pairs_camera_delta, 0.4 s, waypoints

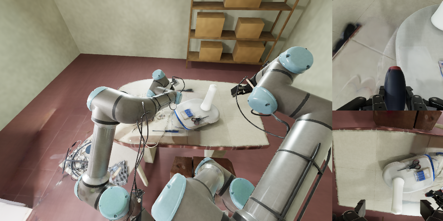R 363 -74 705, 2 21 98, -100 5 1, 88. L 80 -90 1192, 43 46 78, 38 69 -62, 35. Camera 940, -3 -65 -76

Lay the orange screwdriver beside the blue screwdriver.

L: position x=-60 y=+156 z=-103 rotation rx=+1.0 ry=+15.1 rz=+17.0 grip=-35
